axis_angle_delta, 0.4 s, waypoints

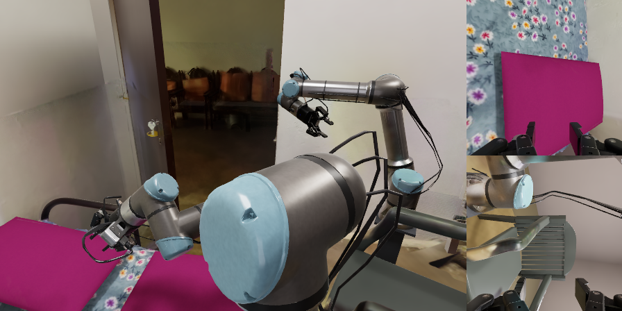R 343 -391 397, -89 36 -29, -29 7 96, 61. L 705 505 234, 69 25 -68, 64 24 73, 44. Camera 40 801 770, 52 -76 -40, -83 -56 0

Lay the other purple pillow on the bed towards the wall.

right position: 0.0 0.0 0.0
left position: 0.0 0.0 0.2; rotation: 0.20 -0.94 -0.26 0.2; gripper: 4.3
